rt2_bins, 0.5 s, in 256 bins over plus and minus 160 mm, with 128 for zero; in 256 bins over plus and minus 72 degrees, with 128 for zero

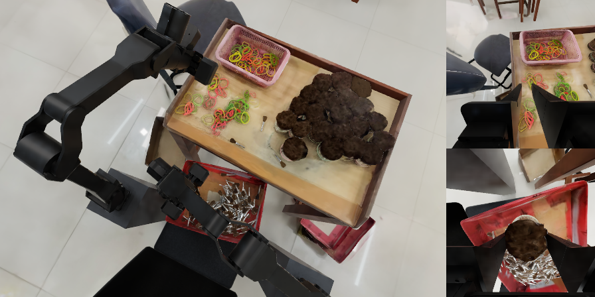R 109 129 62, -1 -4 -100, 99 -16 0, 56. L 450 258 307, 59 -8 -80, -12 -99 1, 17. Camera 106 10 921, 22 9 -97, 44 -90 1

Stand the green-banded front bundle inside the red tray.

0 128 127 114 128 128 128 106 128 128 128 128 128 128 204
